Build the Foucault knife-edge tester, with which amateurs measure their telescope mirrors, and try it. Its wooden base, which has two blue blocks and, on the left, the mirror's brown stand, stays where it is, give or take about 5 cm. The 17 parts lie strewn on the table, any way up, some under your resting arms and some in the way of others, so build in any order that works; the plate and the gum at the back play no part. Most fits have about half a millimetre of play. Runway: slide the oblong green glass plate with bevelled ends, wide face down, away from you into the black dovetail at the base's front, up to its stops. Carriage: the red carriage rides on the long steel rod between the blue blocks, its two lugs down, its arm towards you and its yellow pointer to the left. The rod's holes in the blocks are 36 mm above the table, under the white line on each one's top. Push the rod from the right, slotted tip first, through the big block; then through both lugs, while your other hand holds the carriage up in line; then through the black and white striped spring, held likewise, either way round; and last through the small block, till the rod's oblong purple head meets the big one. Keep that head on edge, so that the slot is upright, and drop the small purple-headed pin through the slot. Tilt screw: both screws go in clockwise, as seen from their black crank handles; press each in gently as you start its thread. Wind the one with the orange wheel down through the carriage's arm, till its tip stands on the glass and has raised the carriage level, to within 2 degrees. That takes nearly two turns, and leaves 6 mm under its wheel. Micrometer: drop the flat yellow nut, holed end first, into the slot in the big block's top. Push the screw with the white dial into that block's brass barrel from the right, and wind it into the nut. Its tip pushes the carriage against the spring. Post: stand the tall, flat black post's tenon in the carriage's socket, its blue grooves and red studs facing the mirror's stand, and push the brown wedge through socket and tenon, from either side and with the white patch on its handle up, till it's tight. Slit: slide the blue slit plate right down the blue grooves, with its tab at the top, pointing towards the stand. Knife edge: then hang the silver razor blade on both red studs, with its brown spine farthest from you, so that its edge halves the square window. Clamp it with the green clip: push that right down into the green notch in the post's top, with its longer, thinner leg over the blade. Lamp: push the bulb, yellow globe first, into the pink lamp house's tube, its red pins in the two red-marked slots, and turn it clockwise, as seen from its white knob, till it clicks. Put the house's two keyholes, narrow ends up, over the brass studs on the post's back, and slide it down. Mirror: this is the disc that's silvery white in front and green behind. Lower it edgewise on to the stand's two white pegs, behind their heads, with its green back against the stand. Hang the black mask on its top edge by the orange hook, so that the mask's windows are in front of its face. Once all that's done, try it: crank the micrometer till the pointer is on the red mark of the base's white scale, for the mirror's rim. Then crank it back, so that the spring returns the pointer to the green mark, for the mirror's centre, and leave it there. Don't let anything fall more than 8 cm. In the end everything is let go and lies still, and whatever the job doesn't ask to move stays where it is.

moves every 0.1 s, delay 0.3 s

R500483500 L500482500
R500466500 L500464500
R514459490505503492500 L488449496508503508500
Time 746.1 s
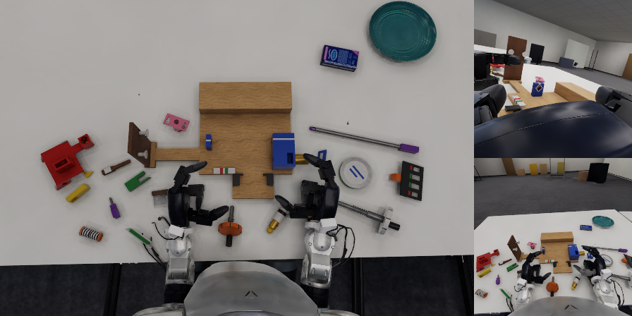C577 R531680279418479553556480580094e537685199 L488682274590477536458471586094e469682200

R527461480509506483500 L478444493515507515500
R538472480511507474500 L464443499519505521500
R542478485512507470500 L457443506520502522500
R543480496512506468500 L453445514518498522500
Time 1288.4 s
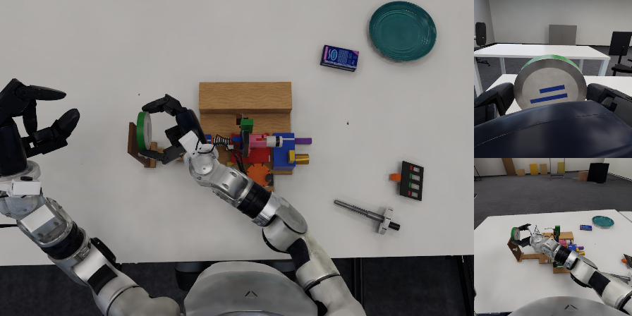C577 R456660300400496500500498600075e523658252 L442608293581516556484414548023e434656237

R498503499e499498501 Le500500500
R497503499500500499490
R496505499499500498490
R496506500
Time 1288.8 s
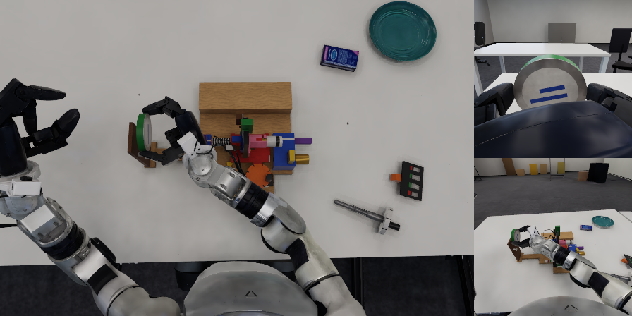C577 R455662300400497500500499600075e522657252 L442608293581516556484414548023e434656237

R496504499
R497502500
hold
hold
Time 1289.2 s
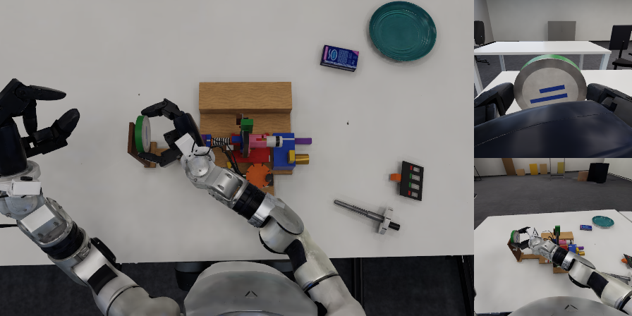C577 R454664299400498501501501600075e521657251 L442608293581516556484414548023e434656237

R499498499
R499498499
R499498499
hold
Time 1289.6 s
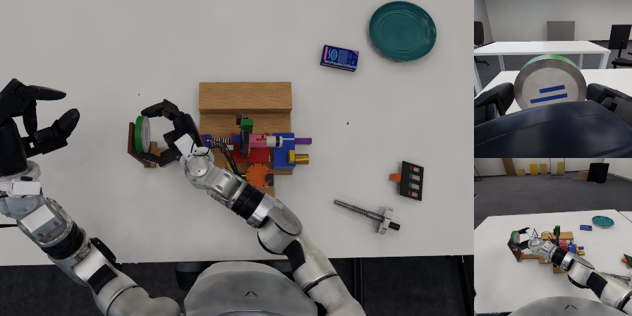C577 R453665300400498501501501600075e520657251 L442608293581516556484414548023e434656237

hold
hold
hold
R498502500
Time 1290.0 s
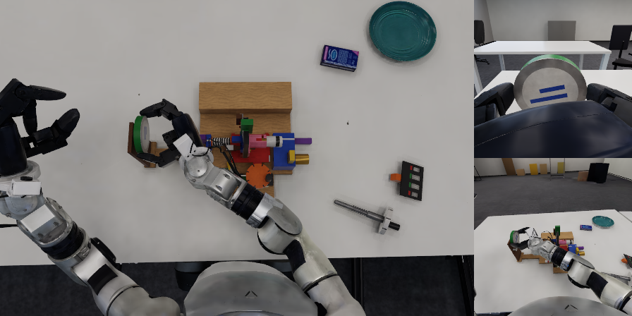C577 R453664299400498501501500600075e520656251 L442608293581516556484414548024e434656237

R496504499500500499490
R495506500
R494506500
R496505501
R497505501
R497505501501500499490
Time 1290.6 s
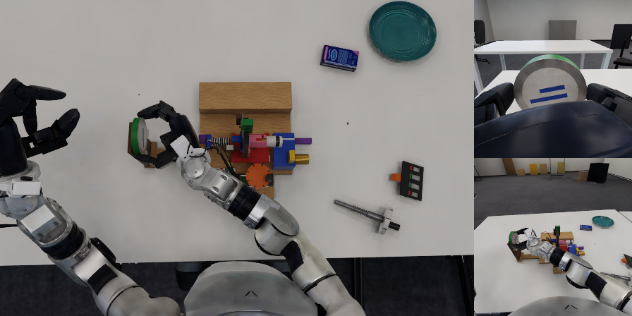C577 R451665299400498500500501600075e519656251 L442608293581516556484414548024e434656237

R497504500
R499503501
hold
hold
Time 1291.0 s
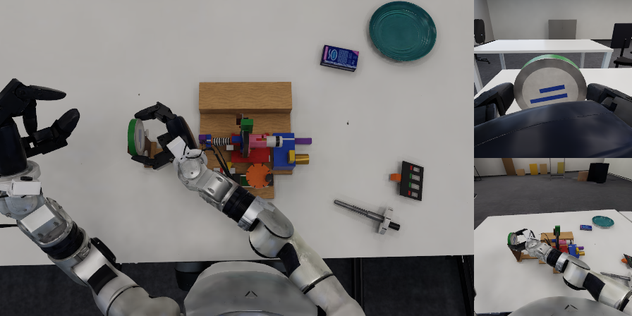C577 R450667299400499500500501600075e516655250 L442608293581516556484414548024e434656237

hold
hold
R499500498
R498500497500499501490
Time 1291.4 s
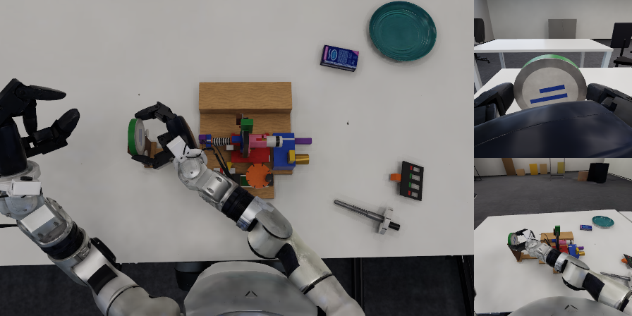C577 R450667299400499500500501600075e516654249 L442608293581516556484414548024e434656237

R498500497
R499500498
R499500498
R499500498
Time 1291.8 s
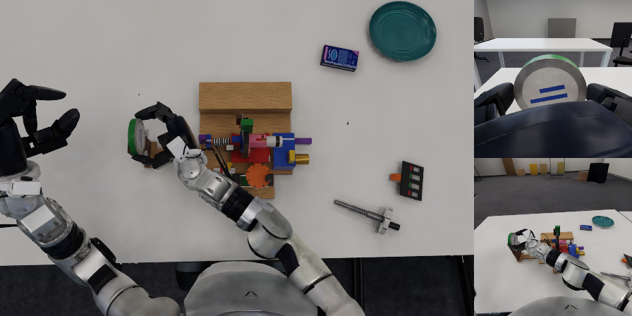C577 R450667299400500501501500600075e516654249 L442608293581516556484414548024e434656237

R499500498
R499500498
R499500498
hold
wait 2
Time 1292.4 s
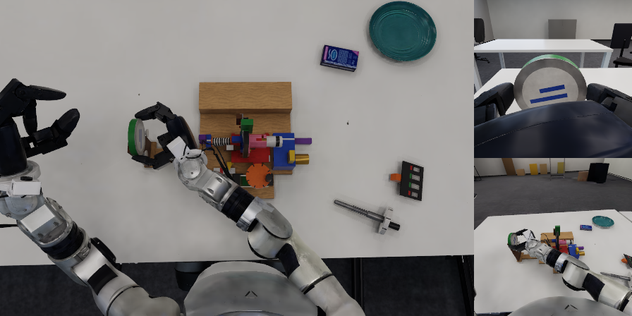C577 R450667299400499500500500600075e516655249 L442608293581516556484414548024e434656237

R499502500
R499503500
R500500500
R500500500
hold
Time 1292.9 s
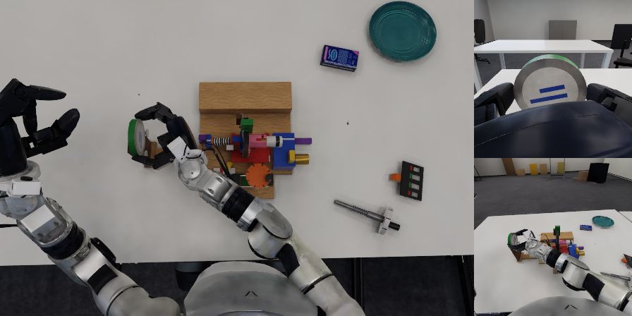C577 R450667299400498500500500600075e516655249 L442608293581516556484414548024e434656237

hold
hold
R500499500
R500498500
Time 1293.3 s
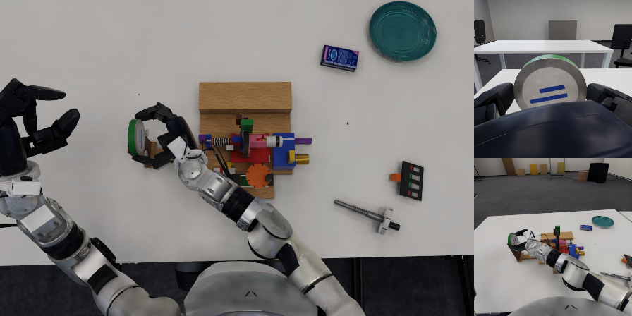C577 R450667299400498500500500600075e516655249 L442608293581516556484414548024e434656237

R500498500
hold
R500498500
hold
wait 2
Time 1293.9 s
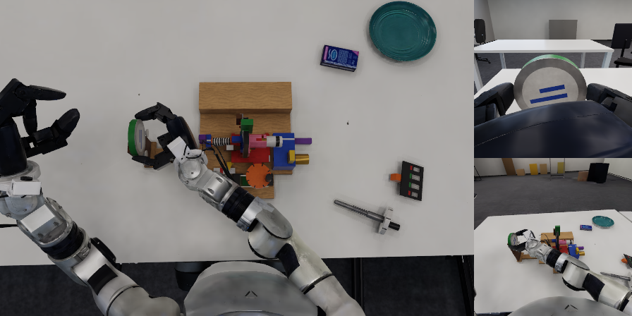C577 R450667299400499500500501600075e516655249 L442608293581516556484414548024e434656237

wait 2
R499499501500500503490
R498500501500501504490
R498500501500501504490
hold
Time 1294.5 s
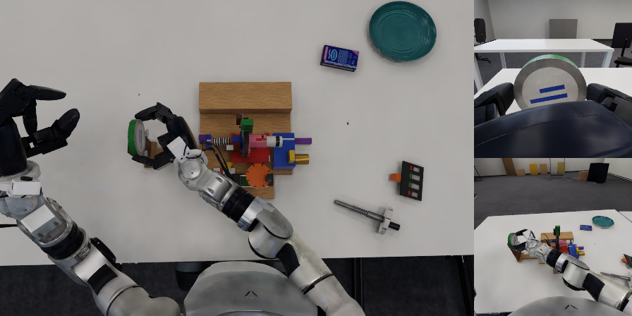C577 R450667299400499500500501600075e516655249 L442608293581516556484414548024e434656237

hold
hold
R498499499
hold
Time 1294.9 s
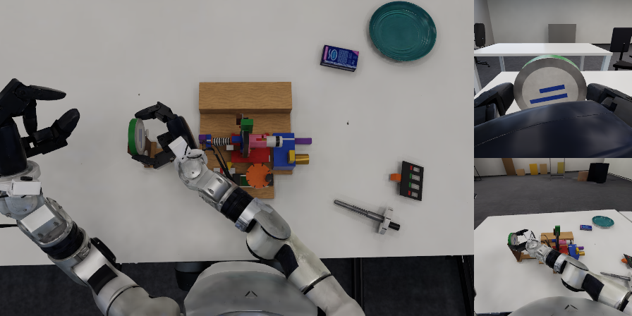C577 R450667299400496500500500600075e515655249 L442608293581516556484414548024e434656237

hold
R498499499
R498499499
R498500498
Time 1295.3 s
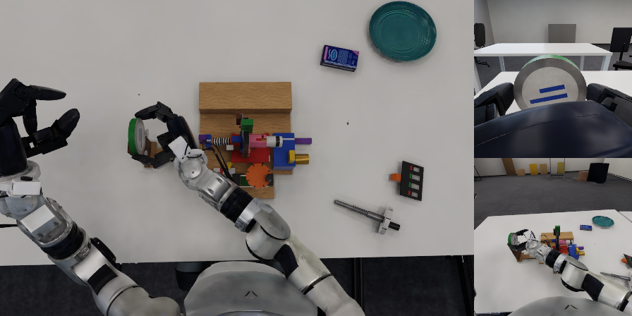C577 R450667299400496501500501600075e515654249 L442608293581516556484414548024e434656237

R498499497
R498499497
R498499497
R498500497
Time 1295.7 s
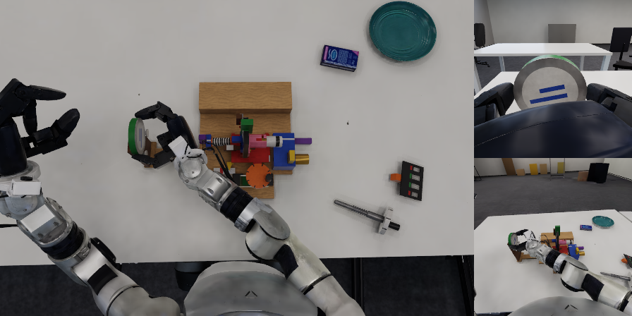C577 R450667299400496501501501600075e515654249 L442608293581516556484414548024e434656237

R498500497
R498500497
R498500497
R498500498
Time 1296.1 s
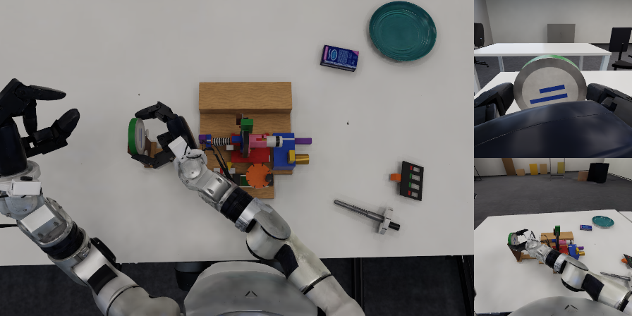C577 R450667299400496501501501600075e515655249 L442608293581516556484414548024e434656237

R498501498
R498502498
R498503498500499500490
R500500500
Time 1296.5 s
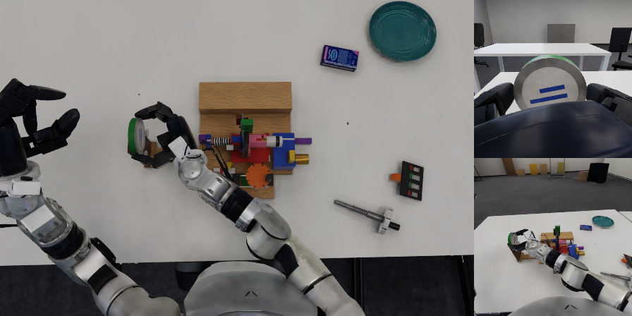C577 R450667299400496501501500600075e515655249 L442608293581516556484414548024e434656237

R500500500500500500490
hold
hold
hold
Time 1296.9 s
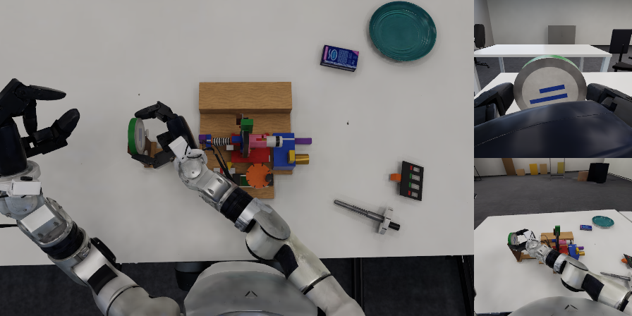C577 R450667299400495501501500600075e515655249 L442608293581516556484414548024e434656237

R500499499
R500498500
hold
hold
hold
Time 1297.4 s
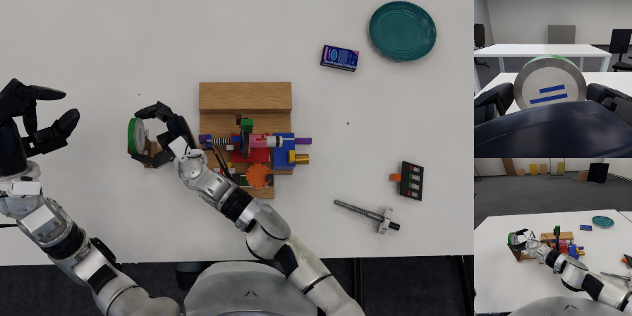C577 R450667299400495501501500600075e515655249 L442608293581516556484414548024e434656237

hold
R499501499499500502490
R497503498499500503490
R498503498
R498503498
R498502497
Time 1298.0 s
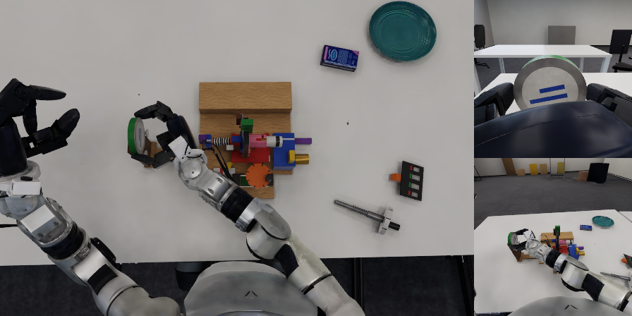C577 R450666299400494501501500600075e515655249 L442608293581516556484414548024e434656237

R498502497
R498502497
R498502497
R498502497
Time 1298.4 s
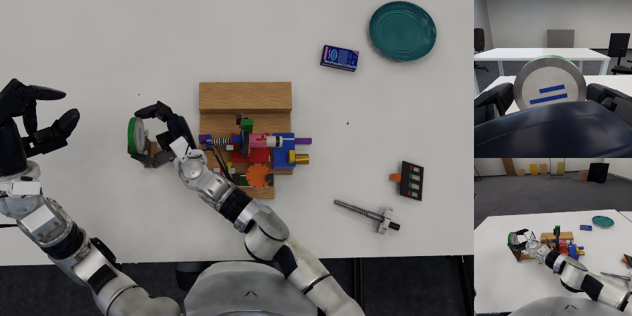C577 R450667300400492501501500600075e514655248 L442608293581516556484414548024e434656237

R498502497
R497503496
R497504495499498499490
R497504495
R497503495
R497503496
R497503496
R497504496
R497503496
R497503496
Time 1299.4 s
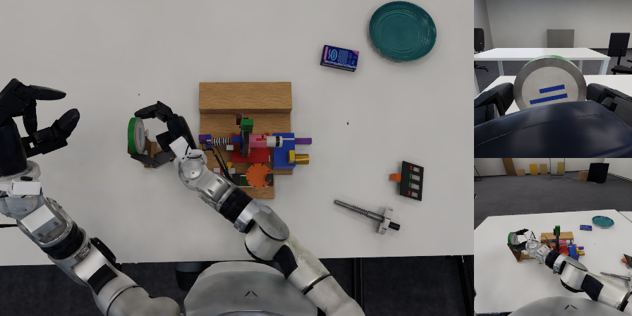C577 R450667300400492501501500600075e514655248 L442608293581516556484414548024e434656237

R497503495
R497503495e499500499 Le500500500
R497505495
R497506496
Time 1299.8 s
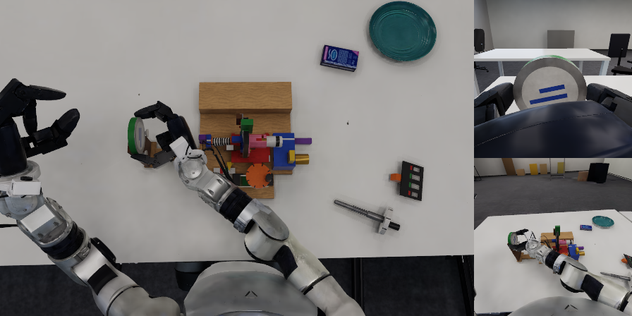C577 R450667300400492501501500600075e514655248 L442608293581516556484414548024e434656237

R497506496e497499498 Le500500500
R497507496
R500500500500500500490
hold
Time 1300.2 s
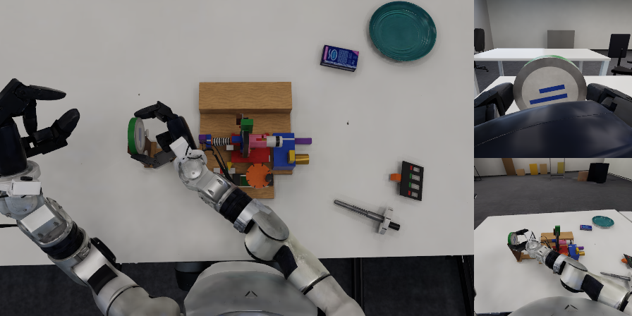C577 R450667299400491501501500600075e514655248 L442608293581516556484414548024e434656237

hold
R500501499
R500501499
R500499499
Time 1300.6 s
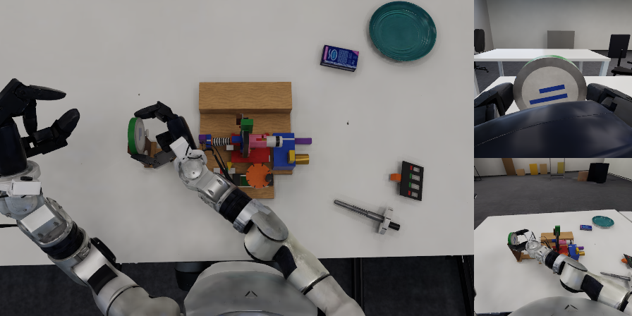C577 R450667300400491501501500600075e514654248 L442608293581516556484414548024e434656237

R501499500
R500499499
hold
hold
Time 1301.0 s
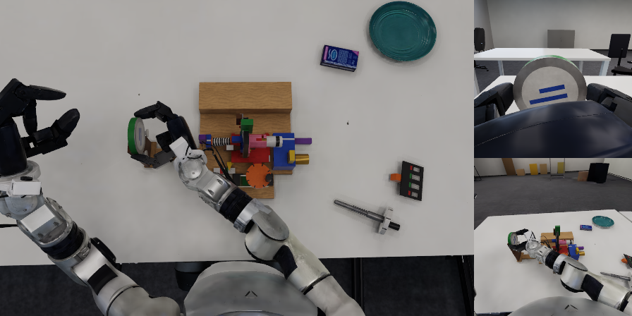C577 R450666299400492501501499600075e514654248 L442608293581516556484414548024e434656237

hold
hold
R501502499
R501503498
